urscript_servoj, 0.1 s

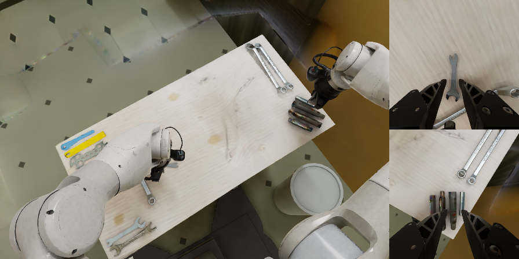R joints 59 -20 -109 -72 67 16 44, 301 -597 89, 13 7 -99, 50 -87 1, 31. L joints -13 -101 55 -74 -59 19 -39, 397 -56 27, 0 0 -100, -83 56 0, 27. Camera 158 -44 972, 28 -17 -95, -53 -85 0
servoj([1.0367, -0.3525, -1.9070, -1.2515, 1.1700, 0.2763, 0.7689]) # right
rq_move(159) # right
servoj([-0.2295, -1.7661, 0.9519, -1.2975, -1.0301, 0.3312, -0.6811]) # left
rq_move(171) # left

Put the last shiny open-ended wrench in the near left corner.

servoj([1.0367, -0.3525, -1.9070, -1.2515, 1.1700, 0.2773, 0.7697]) # right
servoj([-0.2255, -1.7665, 0.9530, -1.2977, -1.0274, 0.3318, -0.6774]) # left
